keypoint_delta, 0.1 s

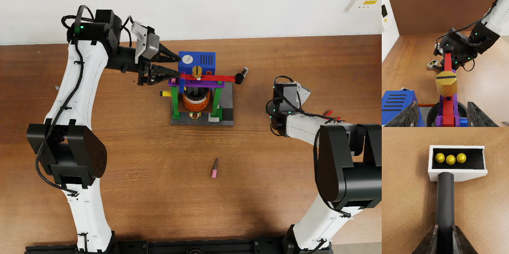R 340 767 383, 43 72 55, 80 -1 -60, 14. L -35 513 370, 98 22 -1, -2 3 -100, 45. Camera 787, 1 93 37, 100 -1 0

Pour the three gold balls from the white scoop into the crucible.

R481457485500495504480497523 L500500500500500495500499504
